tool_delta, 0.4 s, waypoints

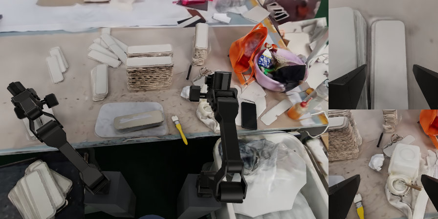R 205 679 528, 1 65 76, 100 3 -3, 86. L -633 891 570, -25 87 42, 86 1 51, 65. Camera 947, 1 84 54, 100 -2 0

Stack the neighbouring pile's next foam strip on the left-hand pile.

R500500500 L488506518500500500502
